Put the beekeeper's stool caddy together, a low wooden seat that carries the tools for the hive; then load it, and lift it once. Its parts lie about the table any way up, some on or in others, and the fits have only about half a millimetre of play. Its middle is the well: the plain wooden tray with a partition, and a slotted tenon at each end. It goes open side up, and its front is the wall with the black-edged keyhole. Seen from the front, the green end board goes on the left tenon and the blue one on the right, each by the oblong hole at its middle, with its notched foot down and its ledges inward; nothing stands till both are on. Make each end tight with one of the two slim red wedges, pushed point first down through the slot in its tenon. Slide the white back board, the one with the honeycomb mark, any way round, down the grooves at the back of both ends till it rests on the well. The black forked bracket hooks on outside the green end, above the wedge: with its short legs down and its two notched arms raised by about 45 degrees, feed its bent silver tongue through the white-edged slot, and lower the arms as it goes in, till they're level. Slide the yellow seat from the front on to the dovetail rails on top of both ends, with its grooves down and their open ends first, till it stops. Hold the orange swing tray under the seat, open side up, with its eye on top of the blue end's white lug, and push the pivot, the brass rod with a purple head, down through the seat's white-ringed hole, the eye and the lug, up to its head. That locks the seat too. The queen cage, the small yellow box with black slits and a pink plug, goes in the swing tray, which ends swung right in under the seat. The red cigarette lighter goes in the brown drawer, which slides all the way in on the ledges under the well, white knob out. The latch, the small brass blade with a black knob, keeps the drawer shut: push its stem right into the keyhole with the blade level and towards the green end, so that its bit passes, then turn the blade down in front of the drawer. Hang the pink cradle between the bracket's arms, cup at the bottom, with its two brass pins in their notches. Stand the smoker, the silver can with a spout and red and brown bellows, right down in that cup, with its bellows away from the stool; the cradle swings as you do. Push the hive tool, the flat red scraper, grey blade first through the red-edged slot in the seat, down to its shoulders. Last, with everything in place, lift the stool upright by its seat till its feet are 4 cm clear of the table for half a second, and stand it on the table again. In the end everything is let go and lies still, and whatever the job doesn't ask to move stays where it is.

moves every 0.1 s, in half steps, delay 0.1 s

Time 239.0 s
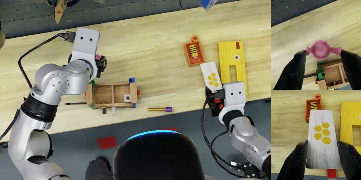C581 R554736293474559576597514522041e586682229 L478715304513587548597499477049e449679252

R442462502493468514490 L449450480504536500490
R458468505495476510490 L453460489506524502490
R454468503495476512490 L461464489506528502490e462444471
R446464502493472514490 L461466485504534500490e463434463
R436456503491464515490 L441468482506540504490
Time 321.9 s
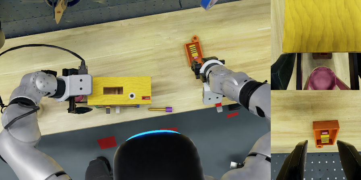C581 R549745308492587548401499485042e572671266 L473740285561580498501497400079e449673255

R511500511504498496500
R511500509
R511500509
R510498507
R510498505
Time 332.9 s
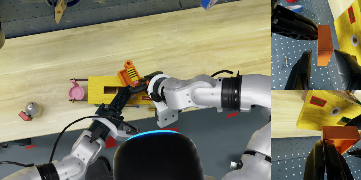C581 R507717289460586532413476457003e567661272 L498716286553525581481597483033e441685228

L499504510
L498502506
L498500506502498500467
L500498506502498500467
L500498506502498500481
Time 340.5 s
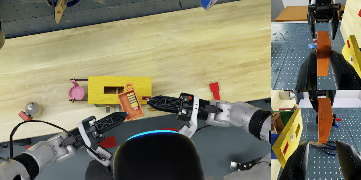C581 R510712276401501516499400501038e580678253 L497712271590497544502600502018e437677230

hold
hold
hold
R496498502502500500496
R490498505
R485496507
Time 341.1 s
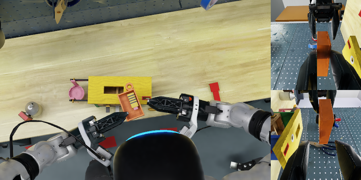C581 R510712275401501516499400501036e580678253 L498712271590497544502600502018e437677230

R483496509504498498500
R483494513
R483494513
R485494513
R485494513502502500500
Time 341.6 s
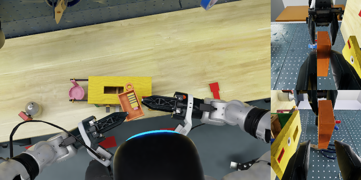C581 R507711276401501514499400499034e579679254 L497712271590497544502600502018e437677230

R489494513
R487494511
R485496511
R481496511
R481494511
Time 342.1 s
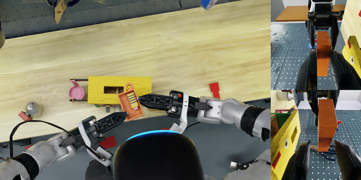C581 R504711277401501514498400499034e577680255 L497712271590497544502600502018e437677230

R483496513
R483496513
R485496511
R491496509
R497494508
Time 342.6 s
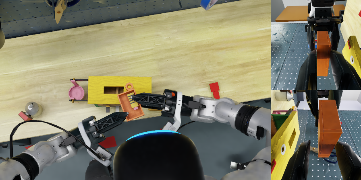C581 R501711277401501514498400499034e576681256 L497712271590497544502600502018e437677230

R497494508502502500466
R497494508500502500466
R500496506500502500480
R500498504500502500483
R500498504500502500483
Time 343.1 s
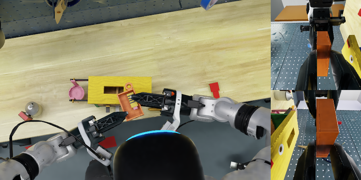C581 R500711278401501514498400498018e576681256 L497712272590498544502600502018e437677230

R500498504500502502483
hold
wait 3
L500500498500500500514
L500500498500500500512
L502502498498500500510
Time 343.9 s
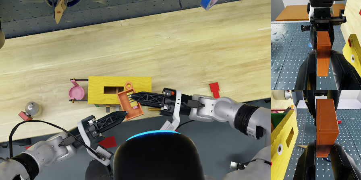C581 R500710279401501516499400498018e575681256 L497712272590497544502600503024e437677230

R499502490 L500506500
R499502490 L500506500
R499502492 L498504500
R500502494 L498504506498482502500
R500502496 L499502512498466502500
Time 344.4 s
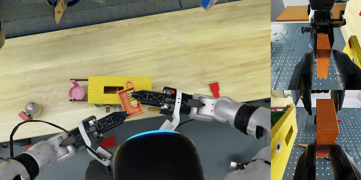C581 R500710279401500516499400498018e575681256 L498712271589497545502600502029e437677229

L499496518500454502500
L498492522502452502500
L501492520502452500500
L501492520502452500500
L499494514502468502500
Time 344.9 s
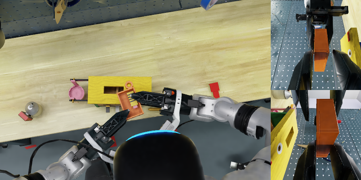C581 R500710278401501516499400498018e575681256 L498713273571500570501600499029e438681223

L500492506504486502500
L500494502504498502472
L502498498502500500472
L502500498500500500483
L502500498500500500483
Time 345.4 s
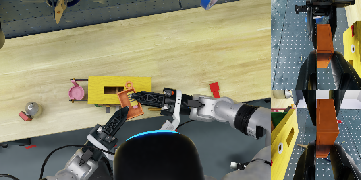C581 R500711278401501516499400498017e575681256 L498712274563500577501600500018e439683221

L502500498500500500483
hold
hold
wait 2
R500500500500500500514
R500500500500500500514
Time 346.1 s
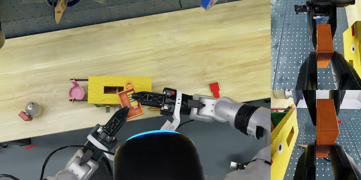C581 R500711278401501516499400498018e575681256 L498712274563500578500600500018e439684221

R500500500500500500512
hold
hold
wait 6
R523502494
R545502489
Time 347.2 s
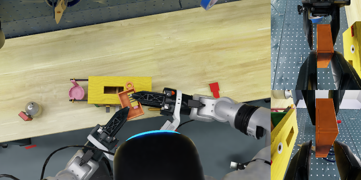C581 R501711278401501516499400498030e576681256 L498712274563500578500600500018e439683221

R554504498492508493500
R550506508485518487500
R537508519477526482500 L495502486498516500490
R526512526475532482500 L490502473498530500490
R520516526473532482500 L484508465496540502490
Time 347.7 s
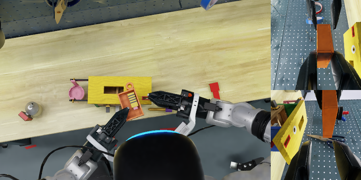C581 R511712279404512525490401507030e582676252 L497712273567499574500600501018e439682221

R522522524471532482500 L487510463494542500490
R524526522469530482506 L485512461494542500490
R527528520467530482506 L483512459494542500490
R529532516465530483500 L485526457494534502490
R529534514463528483500 L487536457496526504490
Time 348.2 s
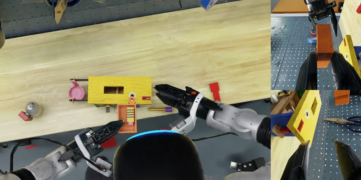C581 R515717283414532541480407532036e585674250 L495713266586499550501600500018e436676225

R529536508461526485500 L490550467496512504490
R530536506461526485500 L494554477498506502490
R530538502461524487500 L493560487
R530540500459522489500 L492564493
R530542496457522489506 L490564501
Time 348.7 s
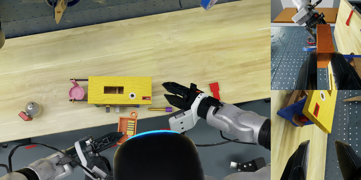C581 R520724285427552543480422560036e586673249 L495722260591498542502600499018e438681226

R530544494457522491506 L490564505498498506490
R529544492456520493500 L489552515498498506490
R525542490456518495500 L490540521
R523542488456516497500 L490526525
R519540485456516499500 L492518526
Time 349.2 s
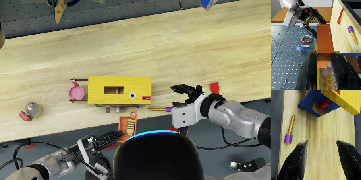C581 R525732283436569533486447584041e585674249 L495732262590499543502600498018e444688228

R517540483456514501500 L493512518
R517540483456514503500 L493508510
R515536483458512503500 L494504506
R513532487462510505500 L494504506
R511526489470508504500 L494504506
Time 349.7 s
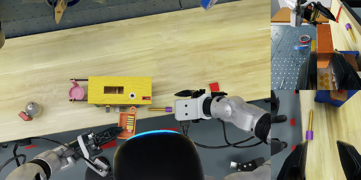C581 R528740280438577515494477597041e583677250 L494733264591500542501600498018e445690230

R509520493476508504500 L494504506
R509516493482506503500 L496502506
R506514494484506505500 L498500504
R504514494484504505500
R504516494482506505500
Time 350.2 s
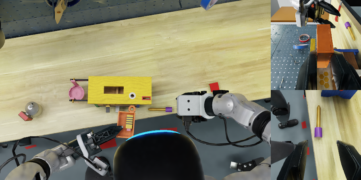C581 R529744278436576505499492600041e581680251 L494734265590501543500600498018e445690230

R506514494486504503500
R506508498492504501500
R504502500
hold
hold
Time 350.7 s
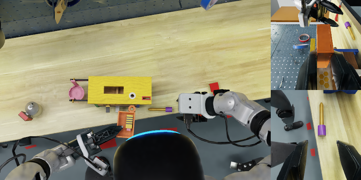C581 R530746277434575501501499600041e579681251 L494734265590501543500600498018e445690230

R498506500
R494510500
R492514501
R492514501
R492514501
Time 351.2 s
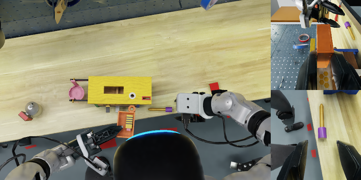C581 R528747278434575501502501600041e578683251 L494734265590501543500600498018e445689230

R492516499
R496512500500496498500
R496512500
R496514500
R492516497
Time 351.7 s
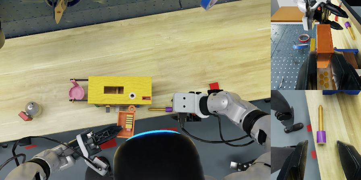C581 R526750278433575500502501600042e576685252 L494734265590501543500600498018e445689230

R492516497
R494512498
R498508500
R502506500
R502504498502498498460
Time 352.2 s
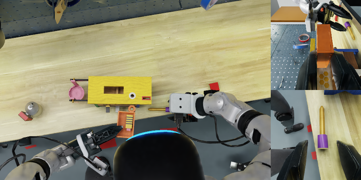C581 R524752278434575500502501600042e574686252 L494734265590501543500600498018e445689230

R502502498502498498460
R502502496500498498473
R504504496500498498487
R504504498500498498487
R504502498500498498487
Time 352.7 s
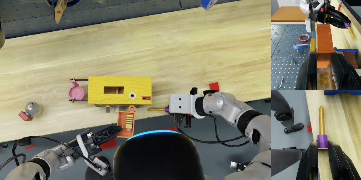C581 R524752278433575500501501600014e574687252 L494734265590501543500600498018e445689230

R504502498
R502502500
hold
hold
R502478500502500498490
R502452500504496498490
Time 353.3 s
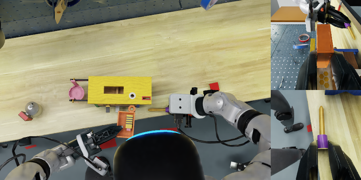C581 R525752278434575500500501600014e574685253 L494734265590501543500600498018e445689230

R504428502514486497490
R498416506522476498490
R499420508529470494490
R496428506531466492490
R492436503531466492490
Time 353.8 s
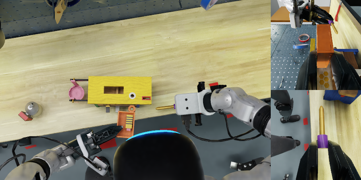C581 R529739279441580501486489598014e582675253 L494734265590501543500600498018e445689230

R494440504531466490490
R494444504531466490490
R494444504531464490490
R492448503531464488490
R490448503531464488490
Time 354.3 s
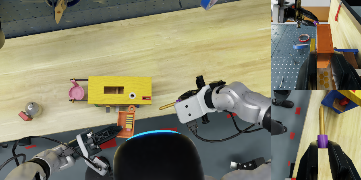C581 R530727279448585506461470587014e585666254 L494734265590501543500600498018e445689230

R488452503531466488490
R490454503531466488490
R486454503533466488490
R486456503533464488490
R484458505533464488490
